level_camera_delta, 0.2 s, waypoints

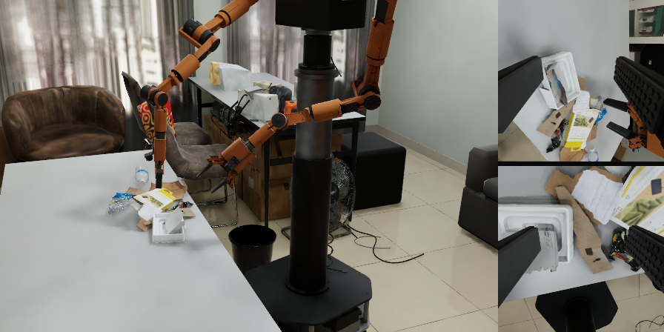R -335 740 1844, -10 99 7, -18 -9 98, 72. L -146 676 1678, -75 65 -8, -66 -76 1, 62. Base. Camera 910, 0 34 94, 100 0 0

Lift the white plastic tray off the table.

R502502491500500500500 L493504515504498501499 B500500500
